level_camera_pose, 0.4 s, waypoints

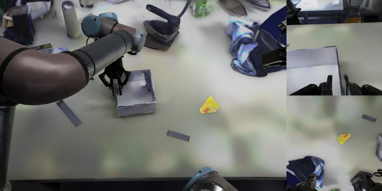R 364 431 376, 1 87 49, -100 2 0, 87. L -99 794 521, 10 72 -69, -99 8 -7, 24. Camera 856, 1 84 54, 100 -2 0
R591608344501587549400502500087 L475698380510572431401508493024

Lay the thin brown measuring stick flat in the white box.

L470680391505575434401512506030
